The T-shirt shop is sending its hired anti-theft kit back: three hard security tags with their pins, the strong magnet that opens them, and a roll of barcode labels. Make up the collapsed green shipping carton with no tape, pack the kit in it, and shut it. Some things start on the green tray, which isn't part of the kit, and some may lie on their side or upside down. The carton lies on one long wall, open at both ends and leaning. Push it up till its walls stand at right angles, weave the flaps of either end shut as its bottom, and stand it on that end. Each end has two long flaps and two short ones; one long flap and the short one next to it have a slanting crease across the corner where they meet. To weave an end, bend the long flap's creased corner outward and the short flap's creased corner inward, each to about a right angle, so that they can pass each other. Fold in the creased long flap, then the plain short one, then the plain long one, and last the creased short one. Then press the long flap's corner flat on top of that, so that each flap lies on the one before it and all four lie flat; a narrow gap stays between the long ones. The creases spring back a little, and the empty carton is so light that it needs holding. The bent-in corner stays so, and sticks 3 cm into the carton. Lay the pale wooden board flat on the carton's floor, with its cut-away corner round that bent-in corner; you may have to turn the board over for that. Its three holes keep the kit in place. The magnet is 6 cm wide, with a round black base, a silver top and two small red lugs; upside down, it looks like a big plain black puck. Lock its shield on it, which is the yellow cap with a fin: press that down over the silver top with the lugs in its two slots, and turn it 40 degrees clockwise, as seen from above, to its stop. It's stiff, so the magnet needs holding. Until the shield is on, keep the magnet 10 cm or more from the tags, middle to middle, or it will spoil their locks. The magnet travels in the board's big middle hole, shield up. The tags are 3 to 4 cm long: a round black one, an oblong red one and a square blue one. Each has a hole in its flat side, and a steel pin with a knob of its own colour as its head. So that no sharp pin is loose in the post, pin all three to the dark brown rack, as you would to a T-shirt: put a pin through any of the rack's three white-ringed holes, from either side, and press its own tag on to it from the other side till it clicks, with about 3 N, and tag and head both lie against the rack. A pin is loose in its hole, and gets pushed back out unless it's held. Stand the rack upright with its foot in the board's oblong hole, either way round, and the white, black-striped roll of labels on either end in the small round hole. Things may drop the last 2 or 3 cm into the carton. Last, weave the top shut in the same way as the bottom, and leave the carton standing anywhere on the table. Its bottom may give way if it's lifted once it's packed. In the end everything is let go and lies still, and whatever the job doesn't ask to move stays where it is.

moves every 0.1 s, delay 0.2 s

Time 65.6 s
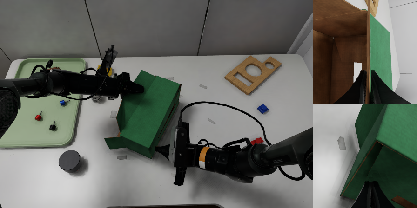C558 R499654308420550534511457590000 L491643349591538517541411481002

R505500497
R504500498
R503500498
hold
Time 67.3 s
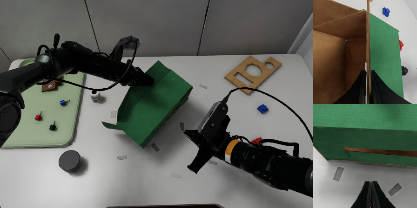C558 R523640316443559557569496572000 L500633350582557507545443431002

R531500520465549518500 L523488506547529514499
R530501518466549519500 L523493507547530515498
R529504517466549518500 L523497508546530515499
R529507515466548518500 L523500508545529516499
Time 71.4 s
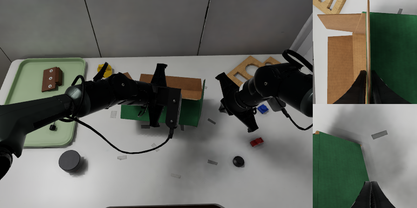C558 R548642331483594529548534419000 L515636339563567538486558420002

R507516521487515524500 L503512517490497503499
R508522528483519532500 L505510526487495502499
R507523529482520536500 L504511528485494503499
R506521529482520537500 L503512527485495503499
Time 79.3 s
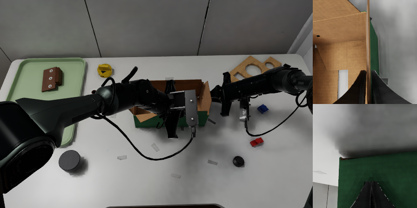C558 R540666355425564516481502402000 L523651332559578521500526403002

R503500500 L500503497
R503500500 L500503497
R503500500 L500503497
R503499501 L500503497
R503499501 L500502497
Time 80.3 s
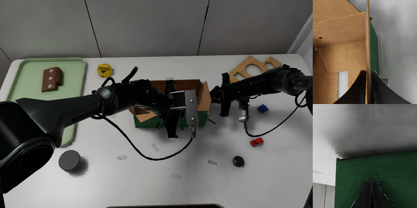C558 R540666354424564515481501402000 L523651332559578521500526403002

R529478497
R518466497517490492500
R507457498532479486500
R497451499544470482500
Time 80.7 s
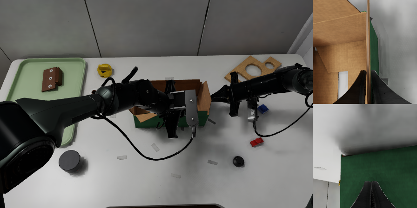C558 R548661353424563516482503402000 L523651332559578521500526403002

R491450499548466481500
R488456500549465480500
R488462501549465479500
R487473502547464478500
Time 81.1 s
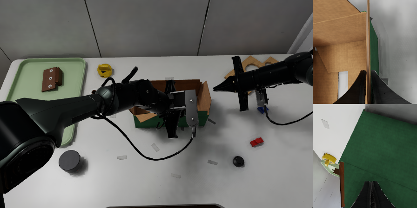C558 R545644352427565521520550415000 L523651332559578521500526403002

R487482502546462478500
R486487503546461477500
R486488503546460477500
R486488504546460477500
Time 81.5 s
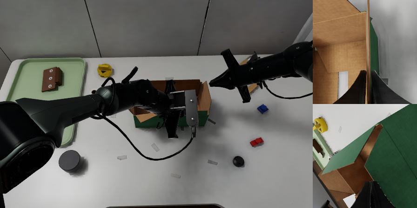C558 R540637352429567523558574465000 L523651332559578521500526403002

R486488504546459478500
R486487505546459478500
R486486505546459478500
R486483506547459478500
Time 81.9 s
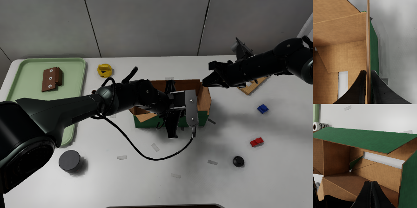C558 R533634351431569521572563530000 L523651332559578521500526403002

R486479507548459478500
R487470508548462479500
R488462509548465481500
R490511510528470484500
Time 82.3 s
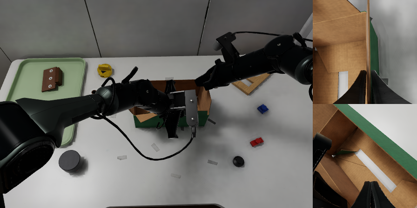C558 R527630349433571522552524582000 L523651332559578521500526403002

R492564511509476486500
R497565510500486489500
R501541508500494493500
R502508509504499497500
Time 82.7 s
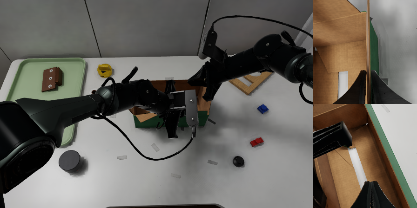C558 R523642350435575514526504597000 L523651332559578521500526403002

R501496510505500498500
R501496509505501498500
R501496509505501499500
R501497508504501499500
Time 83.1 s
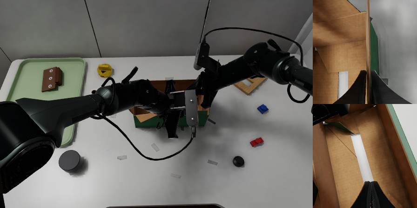C558 R524644350436576513524503597000 L523651332559578521500526403002

R501497505
R500497503
hold
hold
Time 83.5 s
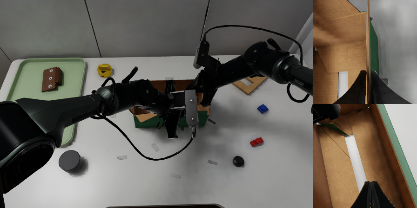C558 R524644352437576516525500597000 L523651332559578521500526403002

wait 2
R495505502
R490511504
R487515504
R487517504
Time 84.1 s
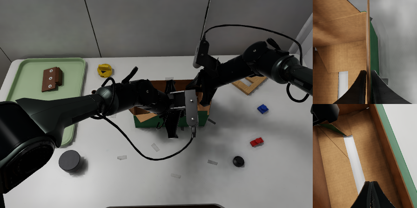C558 R523644352438576517524499597000 L523651332559578521500526403002

R491505513
R494492522
R496486529
R497488529497501501500
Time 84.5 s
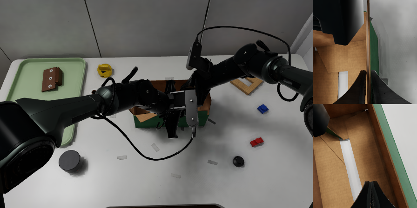C558 R519645357438576518524496597000 L523651332559578521500526403002

R496496529496500500500
R495502531496501500500
R497506524497501500500
R499509517497502500500
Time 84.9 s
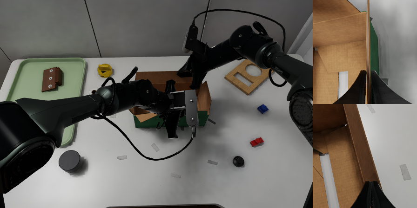C558 R517641367437576517522497597000 L523651332559578521500526403002

R501508508
R501507503497501501500
R504500494
R507494488
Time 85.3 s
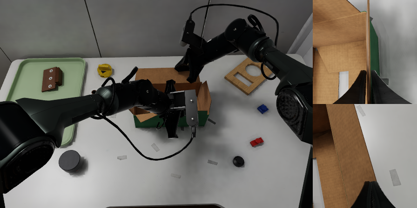C558 R516642371437576517523497597000 L523651333559578521500526403002

R521492472501494488500
R534489459505486476500
R544491451508479467500
R548494446509476463500
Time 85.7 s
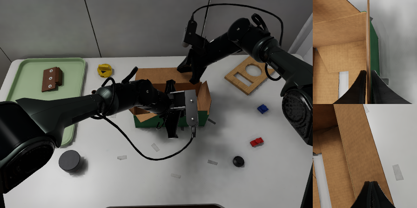C558 R521639366444581517519492598000 L523651333559578521500526403002

R530506462504483474500
R513516480501491486500
R502521494498497495500
R498521498
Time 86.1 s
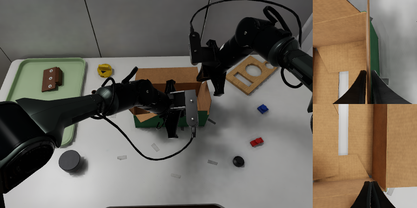C558 R532637354468593516493481598000 L523651333559578521500526403002

R510517500
R523514499
R532515499
R536517500
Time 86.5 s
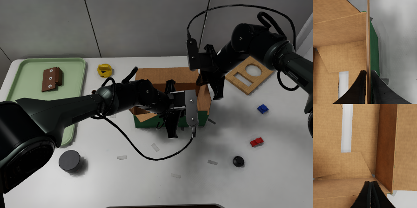C558 R533641354469594516491481598000 L523651333559578521500526403002

R525515499
R516512498
R507509498
R504507498
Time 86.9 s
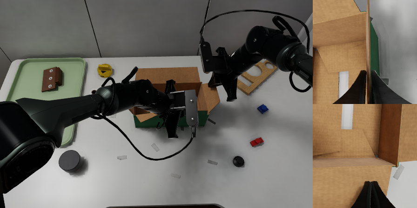C558 R542644355469594515490481598000 L523651333559578521500526403002

R498501498
R494496497
R483503501496519496500
R474511504494535491500
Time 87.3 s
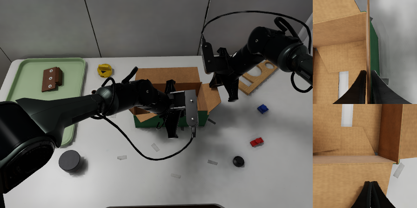C558 R543644355469594516490480598000 L523651333559578521500526403002

R469523507493547487500
R472533511493552485500
R484538511495537489500
R495540507496521493500
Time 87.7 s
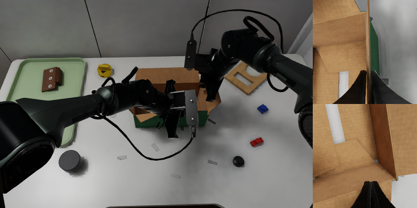C558 R532648358489597520528484595000 L523651333559578521500526403002

R509528503497508497500
R515516503499504499500
R516508502
R516506500
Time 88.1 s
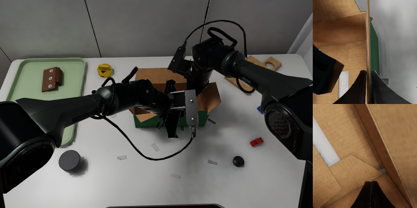C558 R531657359498598518542484589000 L523651333559578521500526403002

R514504499
R513502499
R509501499
R508502499
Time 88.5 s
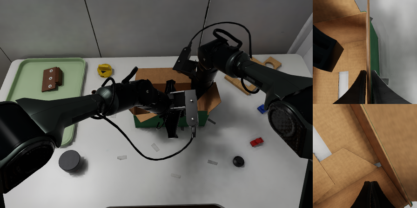C558 R534658359498598519543484589000 L523651333559578521500526404002

R507503499
R507503498
R507503498
R507503498
R506503499
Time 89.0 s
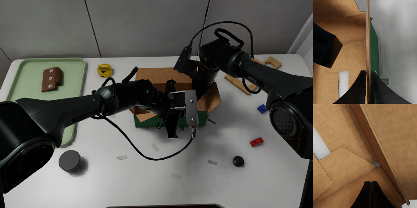C558 R535658359498598519543484589000 L523651333559578521499527404002

R506503499
R505503499
R504503499
R503502498
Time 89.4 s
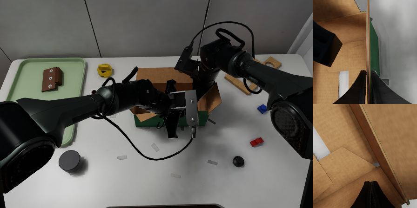C558 R535658360497598519543484589000 L523651333559578521499527404002

R501502498
R501502498
R501502498
R501502498
R501502499
R501502499
R501502499
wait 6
R492496499
R483491498
R483491499
R486491500
R487490502
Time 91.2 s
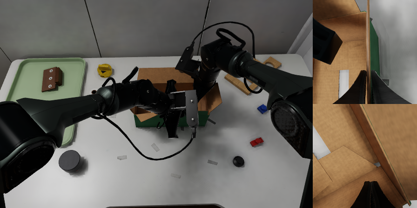C558 R536658358499599516544485589000 L523651333559578521499527404002

R487490505503500502500
R487490505503500502500
R487490505503499502500
R489492504503499502500
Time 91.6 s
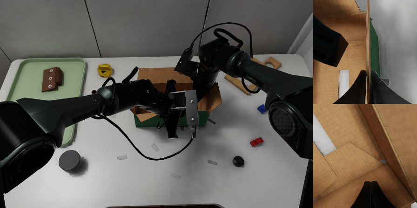C558 R535658358500599516544486589000 L523651333559578521499527404002

R493495502
R496496502
R498496502
R498497502
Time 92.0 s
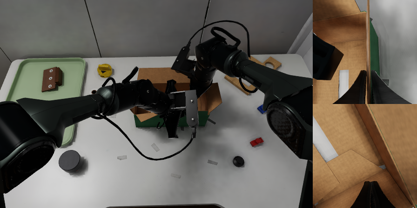C558 R533657358499599517544485589000 L523651333559578521499527404002

R499498501
R499498501
R499498501
R499498501
hold
